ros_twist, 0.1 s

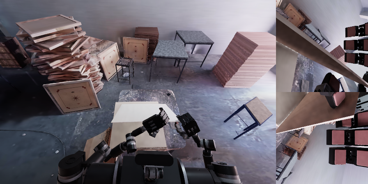R 438 -267 473, 18 98 -2, 70 -11 70, 5, tips -22 92 163, -25 106 136, -38 114 102, -35 134 79. L 427 -127 458, 1 -89 -45, -78 27 -56, 64, tips -26 -97 159, -20 -163 174, -27 -185 150, -26 -203 121. Camera -63 69 1344, 67 2 -74, 4 -100 1

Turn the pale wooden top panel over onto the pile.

right_twist: {linear: {x: 0.000, y: 0.000, z: 0.000}, angular: {x: 0.00, y: 0.00, z: 0.00}}
right_gripper: {position: 0.004}
right_thumb: {thumb_x: 0.000, thumb_y: 0.000, thumb_z: 0.000}
right_index: {index_x: 0.000, index_y: 0.000, index_z: 0.000}
right_middle: {middle_x: 0.000, middle_y: 0.000, middle_z: 0.000}
right_ring: {ring_x: 0.000, ring_y: 0.000, ring_z: 0.000}
left_twist: {linear: {x: 0.017, y: -0.002, z: 0.022}, angular: {x: 0.00, y: 0.00, z: 0.00}}
left_gripper: {position: 0.050}
left_thumb: {thumb_x: 0.000, thumb_y: 0.000, thumb_z: 0.000}
left_index: {index_x: 0.015, index_y: -0.041, index_z: 0.032}
left_middle: {middle_x: 0.011, middle_y: -0.035, middle_z: 0.027}
left_ring: {ring_x: 0.014, ring_y: -0.042, ring_z: 0.029}
